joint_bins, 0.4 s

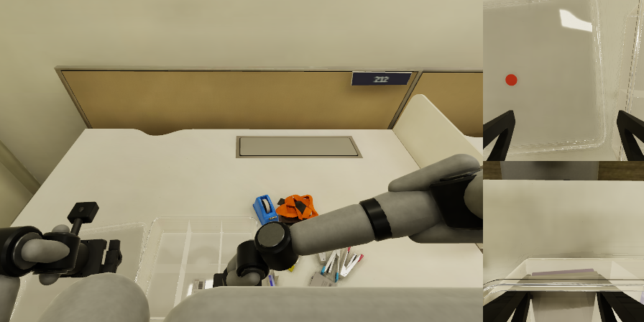R joints -46 18 -99 -103 -45 1 -67, 213 69 34, -17 -1 -98, -1 100 0, 56. L joints 46 43 57 -146 65 86 3, 287 383 118, 35 4 -94, 7 -100 -1, 89. Torso joints 681. Base. Camera 65 60 653, 71 0 -70, 0 -100 0

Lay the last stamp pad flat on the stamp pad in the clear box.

128 128 127 128 126 131 130 200 128 128 128 128 128 128 128 253 128 128 128 128
